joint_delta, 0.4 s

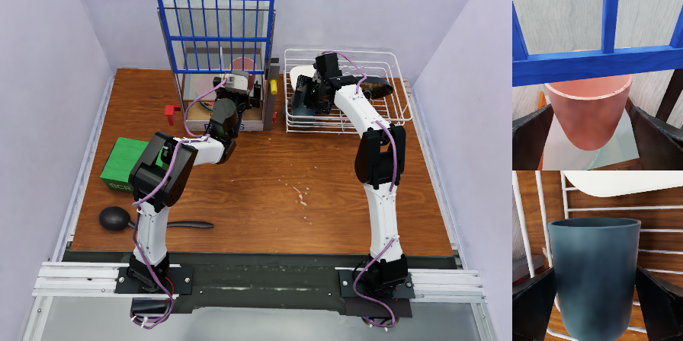R joints 15 141 127 -40 -5 22, 568 -126 65, 55 23 -80, -1 -96 -28, 78. L joints -28 118 68 62 -17 4, 542 84 206, 97 -17 20, -17 -98 0, 79. Camera -168 68 934, 49 -3 -87, 1 -100 5

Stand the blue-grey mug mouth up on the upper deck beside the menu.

R503509536442549480459 L493475458521479502499
